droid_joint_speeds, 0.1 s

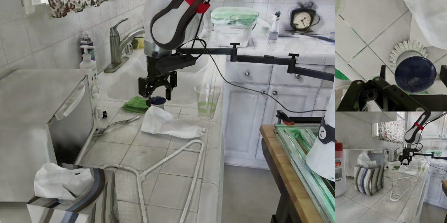R joints -15 17 -10 -127 6 144 21, 504 -231 258, 0 0 -100, 77 64 0, 82. Camera 453 636 673, 2 -89 -46, -100 -2 0

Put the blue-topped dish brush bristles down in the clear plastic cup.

[0.01, 0.01, -0.01, 0.03, 0.00, -0.02, 0.03, 0.54]
